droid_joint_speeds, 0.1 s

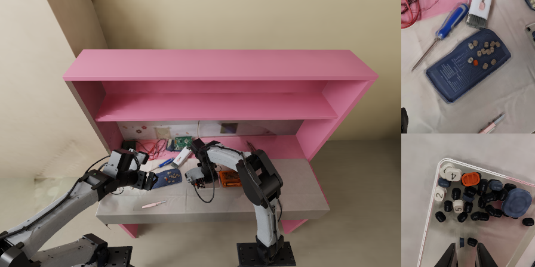R joints 34 115 80 -53 0 -76, 308 -99 33, 2 1 -100, 94 34 2, 17. L joints -26 65 46 -33 5 -8, 269 161 152, 50 -35 -79, -38 -91 16, 98. Camera -127 -44 873, 65 -3 -76, -3 -100 2

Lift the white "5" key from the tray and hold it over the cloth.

[-0.03, 0.02, 0.00, 0.00, -0.03, -0.03, 0.74, 0.00, 0.00, 0.00, 0.00, 0.00, 0.00, 0.00]
